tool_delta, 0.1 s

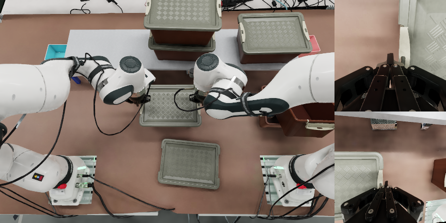R 148 897 348, 10 99 0, 99 -10 -2, 0. L -166 901 349, -10 100 -1, 100 10 -1, 0. Camera 1036, -2 95 32, 100 3 0

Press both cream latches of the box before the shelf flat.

R498508502502500500501 L498492501498500500499
